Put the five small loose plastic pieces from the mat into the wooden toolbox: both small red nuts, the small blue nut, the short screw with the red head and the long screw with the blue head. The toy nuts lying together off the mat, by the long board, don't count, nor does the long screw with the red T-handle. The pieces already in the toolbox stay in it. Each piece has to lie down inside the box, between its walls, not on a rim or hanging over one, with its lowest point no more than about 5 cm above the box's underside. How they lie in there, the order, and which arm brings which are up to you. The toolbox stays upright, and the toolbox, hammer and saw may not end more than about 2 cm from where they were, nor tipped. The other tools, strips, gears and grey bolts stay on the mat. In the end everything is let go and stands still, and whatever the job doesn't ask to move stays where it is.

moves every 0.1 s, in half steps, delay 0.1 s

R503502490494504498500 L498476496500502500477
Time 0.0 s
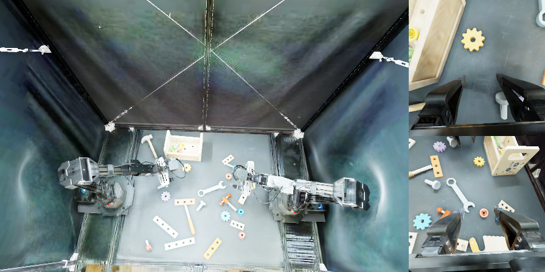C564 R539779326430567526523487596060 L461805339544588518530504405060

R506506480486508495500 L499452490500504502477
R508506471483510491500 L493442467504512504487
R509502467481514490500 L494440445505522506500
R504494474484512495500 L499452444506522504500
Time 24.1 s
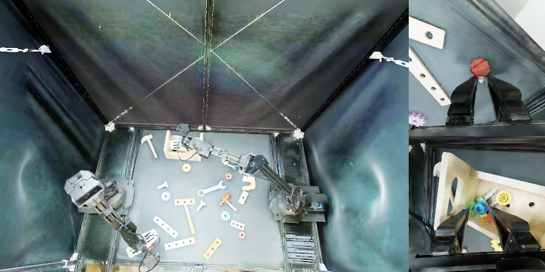C564 R463795376451582528587544522041 L433811252501600496419498441011

R499520488 L502428500
R499498488 L514416525
R501476490 L524412550498502496491
R501454490 L534438571
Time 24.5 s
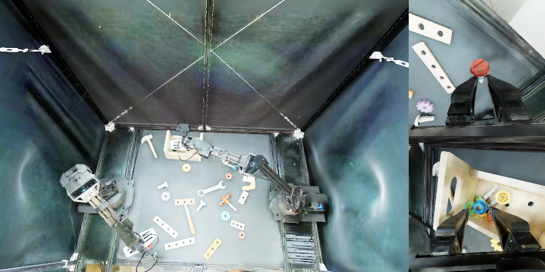C564 R463794375452583528588543521041 L433800254501600496418499443011

R501438488500496500500 L536464577500500496491
R501428488 L534484581
R499440490 L519494564
R513448487504492496500 L519498566502500500491
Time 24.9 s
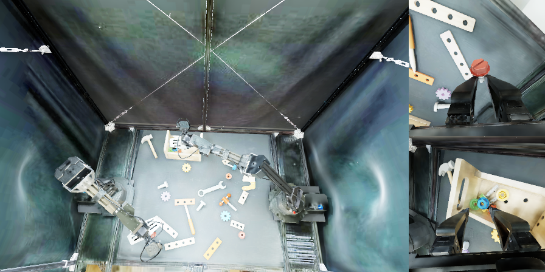C564 R464786375452584527588543522041 L440792266504600495417501444011

R529450484505486490500 L520498574502502498491
R540446481503484486500 L525498584502500498491
R535466485501488486500 L517500566
R541482485501486486500 L515502565502500500491
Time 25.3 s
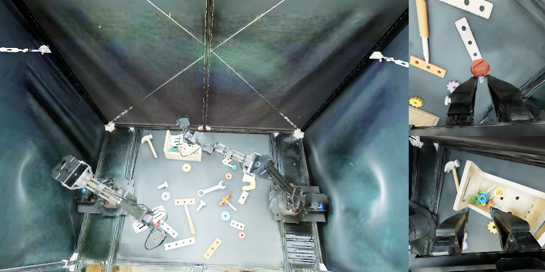C564 R468776373454585526587538530041 L444791277506600495417503445011

R551488488501484484500 L518500572
R559482487503482484500 L523500584502500500491
R547490490501488486500 L515500563
R547494488501486486500 L515500561500500500491
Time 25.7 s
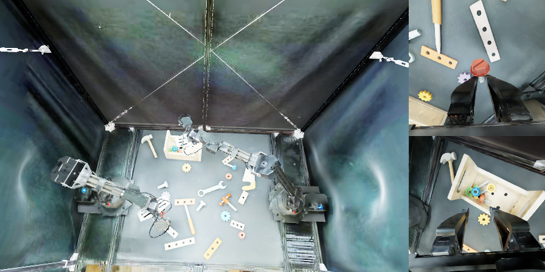C564 R476771371458588524586530540041 L449790289507600496416504447011

R553498486501482484500 L521498566
R560496483501480484500 L528494578500500498491
R547498488501486488500 L523494560
R547508486499486486500 L523496558
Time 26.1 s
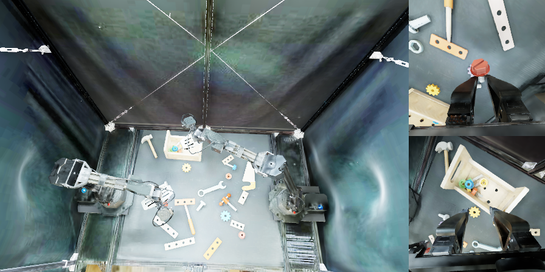C564 R484768369462590522583523551041 L452789300508600497414506449011

R551516484499482484500 L527496564500502500491
R560520481499480482500 L532496577
R545518488499486486500 L523498558
R547524486499486486500 L523498558498498500491
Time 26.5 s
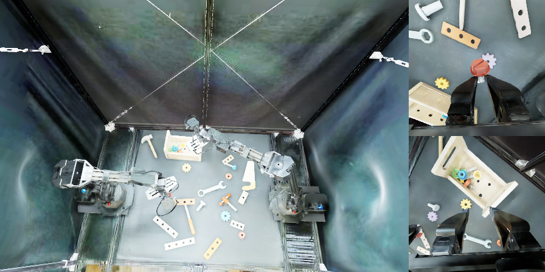C564 R492767367466592520578516560041 L457788312509600498414507450011

R551530484499482486500 L527496564498502498491
R560530483499480484500 L532496579
R545528488499486488500 L523498560
R547532488497486486496 L523496558500500498491
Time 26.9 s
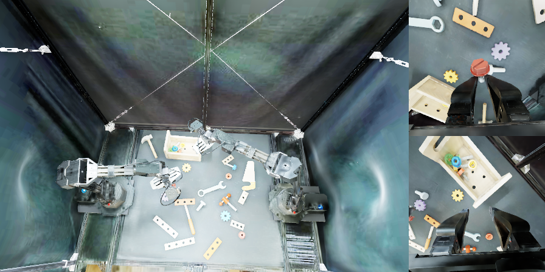C564 R501769365471594517572509569041 L461787323511599497413508451011

R551538484497482486500 L527496564
R558542481497480484500 L532496577
R545536486497486488500 L523498560498498500491
R545538486497486488500 L523498560498500498491
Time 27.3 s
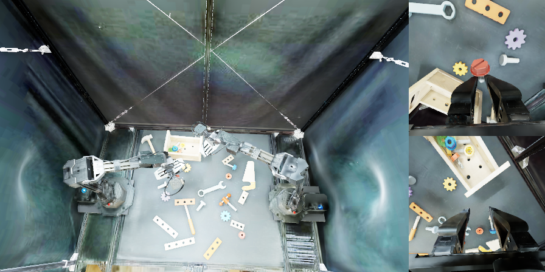C564 R509772363475596515564504577037 L466786334512599498412509453010

R551544484497482486500 L527496564
R560548483495480484500 L530494577500500498491
R547542486495486486500 L523494560
R547544486495486486500 L523496560498500498491
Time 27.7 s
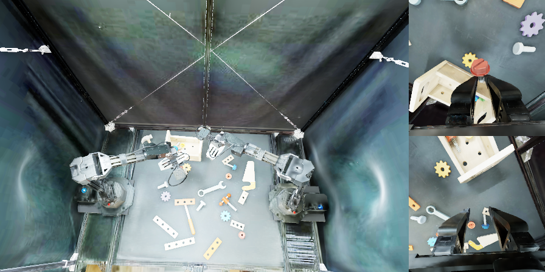C564 R517775361480597513554500584037 L470785345513599499412511454010

R554548482495482486500 L529494567
R562552479495478484500 L530494577498500498491
R549544486495486488500 L521496560
R547544484493486487500 L521496560500500498491
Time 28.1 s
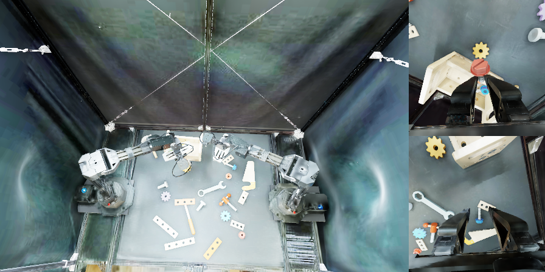C564 R525780359484598511543497590037 L475784356514599498411511455010

R554548482493482485500 L527494566500502496491
R562554479493480483500 L530492577
R549546484493486485500 L521492560498500498491
R541552483493488487500 L520496554498500498491
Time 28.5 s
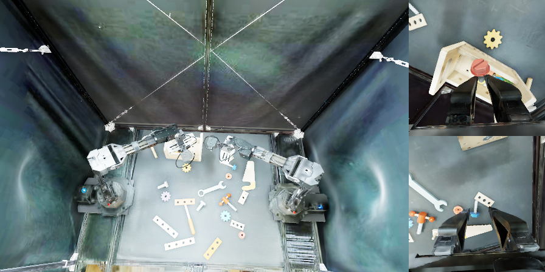C564 R533784357489599508532496595037 L479784367515599499411513457010

R539556485493488489500 L520500548498502496491
R537556485495490490500 L518502550
R529546488495494490500 L511500537
R521544488495498492500 L508506527
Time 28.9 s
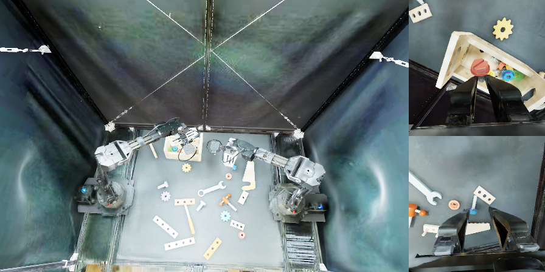C564 R538789356491599507525496597037 L483784375516599498410514458010

R517546489493498491500 L507512519
R517548489493500491500 L507514517
R515546489493500491500 L507510515
R515544489493500491500 L503504512
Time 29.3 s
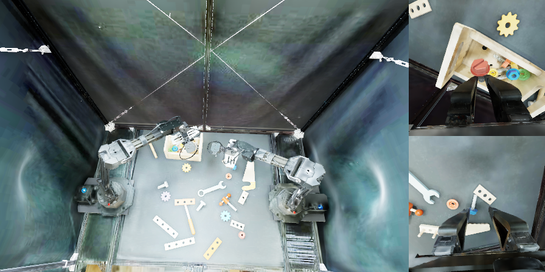C564 R539792355491599507523495597037 L484787378515599498410513458010

R515542489493500491500 L501504510
R515544491493500491500 L501506510500500496491
R515546491493500491500 L501508510
R513544489493502491500 L499510508
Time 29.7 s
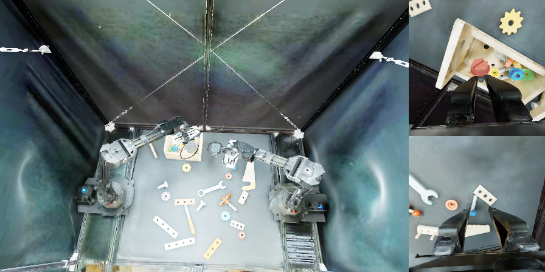C564 R539794355491599507522495597037 L485788379516599499410514459010

R513542489493502491500 L496512506
R513538489493502491500 L496508502
R513534487493502491500 L494506502
R513532487493502493500 L494504502
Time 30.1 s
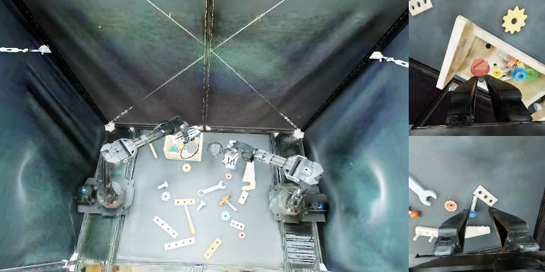C564 R539795356492599507522495597037 L485789380517599499410515459010

R513532487493502491500 L494504500
R513530489495502492500 L494504502
R511530489493502493500 L494504502
R511530489493502493500 L492504501
R513530489493502491500 L492504501
R513530489493502491500 L492504501
R513530489493502491500 L492504501
R513530489493502491500 L494504500
R513530489495502492500 L494502500
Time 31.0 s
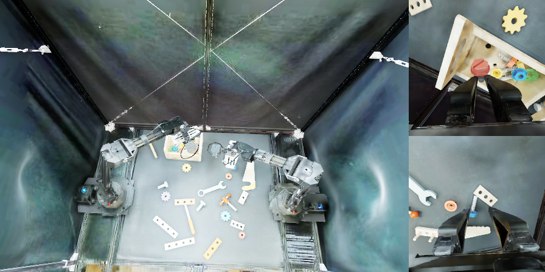C564 R539795355492599507522495597037 L485789380517599499410515459010

R511530489493502491500
R511530489493502493500
R511530489493502493500
R511530489493502493500
R513530489493502491500
R513530489493502491500 L500496500
R513530489493502491500
R513530489493502491500
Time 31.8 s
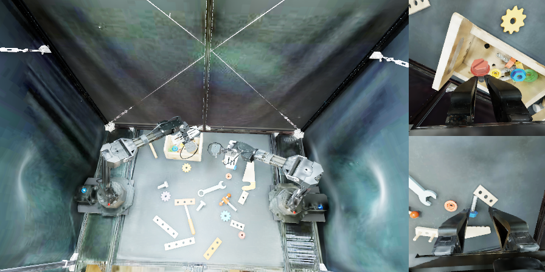C564 R540795355492599507522495597037 L484790380517599498410514458010

R513530489493502491500 L502496500
R513530489495500492500 L502494500
R511530489493502491500 L502494500
R509522491495502494500 L500496500
R509520491496502496500 L502494500
R507518493
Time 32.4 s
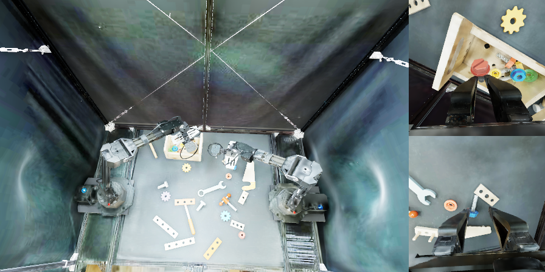C564 R540797355493600506522496597037 L484790380517599498410514458010

R507518493
R507516493496500496500 L500496500
R507516493496500496500
R507522491495510494500
R507528489493518493500
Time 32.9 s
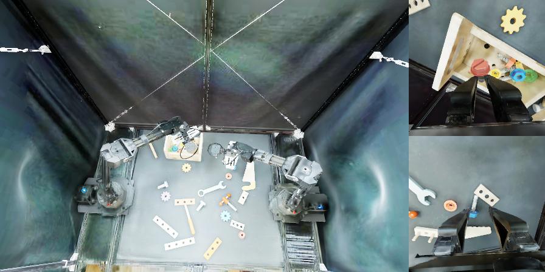C564 R540797355493600506523496597037 L484790380517599498410514458010

R509532487493520493500
R507532487493520493500 L500496502
R507532487493522491500
R507532485493520491500
